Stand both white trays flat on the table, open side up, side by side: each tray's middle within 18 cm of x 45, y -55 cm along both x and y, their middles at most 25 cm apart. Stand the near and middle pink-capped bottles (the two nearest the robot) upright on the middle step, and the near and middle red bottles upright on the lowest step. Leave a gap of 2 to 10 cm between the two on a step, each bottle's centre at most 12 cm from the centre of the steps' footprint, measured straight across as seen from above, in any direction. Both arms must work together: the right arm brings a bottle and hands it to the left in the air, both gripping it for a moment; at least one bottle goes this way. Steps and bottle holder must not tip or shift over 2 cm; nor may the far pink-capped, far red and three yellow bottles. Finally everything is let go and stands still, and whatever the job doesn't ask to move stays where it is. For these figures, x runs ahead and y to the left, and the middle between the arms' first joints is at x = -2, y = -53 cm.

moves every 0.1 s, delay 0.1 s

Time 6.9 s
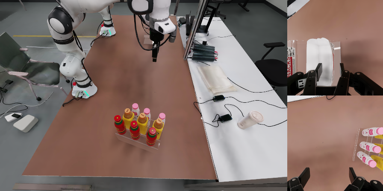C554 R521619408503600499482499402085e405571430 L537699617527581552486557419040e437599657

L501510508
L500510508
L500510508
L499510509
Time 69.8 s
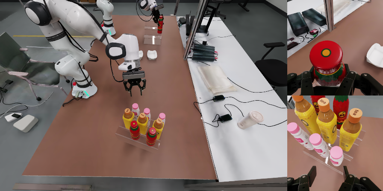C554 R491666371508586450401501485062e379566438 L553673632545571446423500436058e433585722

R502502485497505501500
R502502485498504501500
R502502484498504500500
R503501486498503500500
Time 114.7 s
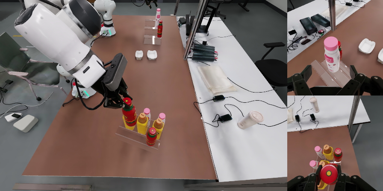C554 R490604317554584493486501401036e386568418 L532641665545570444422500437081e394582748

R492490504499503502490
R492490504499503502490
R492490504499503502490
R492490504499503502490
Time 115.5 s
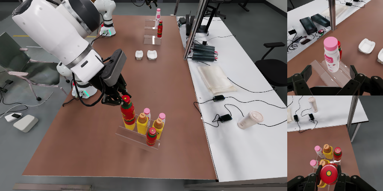C554 R488602318553584491484500401036e385568419 L532641665545570444422500437081e394582748

R497502499
R498503499
R498503499
R498503499
R498503499
R498503499
R498502499
R499502499
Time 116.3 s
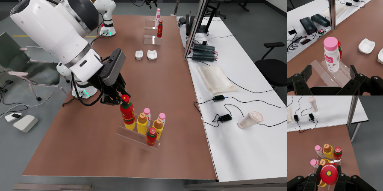C554 R488602318552585492484500401036e384568419 L532641665545570444422500437081e394582748

hold
hold
hold
R511501510500498500490 L494496494
R521501521500495500490 L489492486500502500500
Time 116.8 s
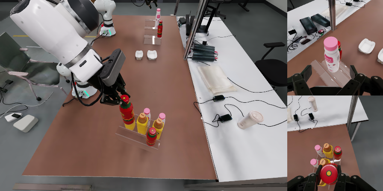C554 R488602319552585492484500401036e384568419 L532641665545570444422500437081e394582748

R527500527500494500490 L485490482
R531501532500492500490 L482489479500503500500
R532501535500492500490 L481488477500504500500
R533501536500491500490 L479488476500504500500
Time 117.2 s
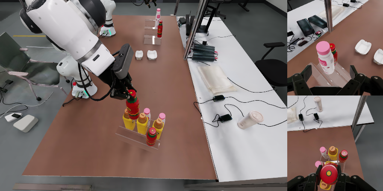C554 R495602326552585495490500401036e385568420 L528638660543570443421500439081e393582747

R526501529500493500490 L483490481500503500500
R526502529500493500490 L483491480500503500500
R527502530500493500490 L483491479500504500500
R530503534500492500490 L481490476500504500500
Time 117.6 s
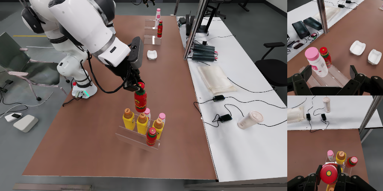C554 R502602335553585499497500400036e386568421 L523634654542570442419500442081e391581747

R526503529500493500490 L484492480499503500500
R526504530500493500490 L484494477499504500500
R527504531500492500490 L484495475500504500500
R529505535500491500490 L483495471500505501500
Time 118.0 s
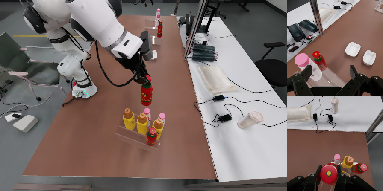C554 R510602346552585503505500400036e388568422 L518631646539570441416501445081e391581747

R525504529500492499490 L486496474500504501500
R526505531500492499490 L488497471499504501500
R526505532500491499490 L489500468499505500500
R529505536500490499490 L488501464499506500500
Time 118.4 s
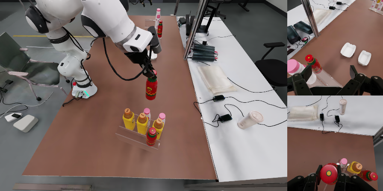C554 R516603356551586507512500401036e389568423 L514629639537570439414501449081e391581746

R525505530500491499490 L491501469499505500500
R526505532500491498490 L494503467499504500500
R526505534500490498490 L496505466499504500500
R528505538500489498490 L498507463499504500500
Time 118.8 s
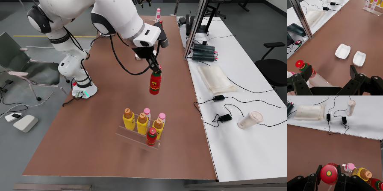C554 R521604366550586510519501402036e390568424 L510629632533571437412500453081e394581746

R525504532500490498490 L501508468500503500500
R525505533500489498490 L505512467500503500500
R525506535500489497490 L508514467500503499500
R527506539501488497490 L511516464501503499500
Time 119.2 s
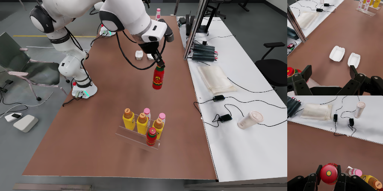C554 R527605378548586514528500404036e392568425 L506630622528570434409499459081e399581744

R524505533501490497490 L513515469
R524505536501489497490 L515515468502502498500
R524506538502489496490 L517515467502502498500
R525506543502488496490 L518517465502503498500
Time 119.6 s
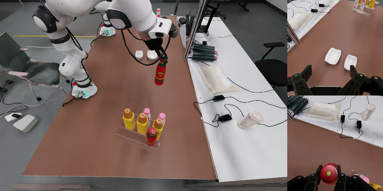C554 R531607389546587518536500407036e393568426 L504634614525569433407497463081e405581742

R523505536502490496490 L518514470502502497500
R522506538502489496490 L518514469502503497500
R521507540502489496490 L518514468503503496500
R522508544503488496490 L518516466503504496500
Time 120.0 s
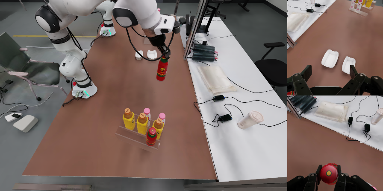C554 R535609400544587521544500410036e395568427 L505638606522570432406497467081e412580737

R520507538503490496490 L517513470502503496500
R519508540503489496490 L517513469502503497500
R517509541503489496490 L517513469502503497500
R517510546503488496490 L517514466502503496500
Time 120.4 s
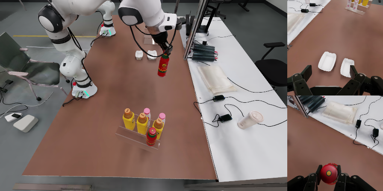C554 R537611412541587525552500415036e396569429 L505643597518570431404496471081e419581732

R515509539503490496490 L517511471502502496500
R514510541503490496490 L517511470502503496500
R512511542504489496490 L517510470502503495500
R512513547504488496490 L517511467502503495500
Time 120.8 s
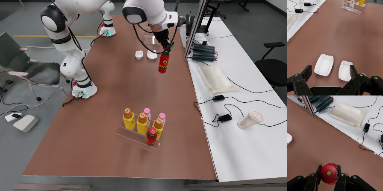C554 R539614423539588529560500420036e398569430 L505647589514570430403496476081e425582726

R511511539504490496490 L516508472502502495500
R510512541504490496490 L516508471502502495500
R508512543504490496490 L516508471502503495500
R507513547504489496490 L516509468501503495500
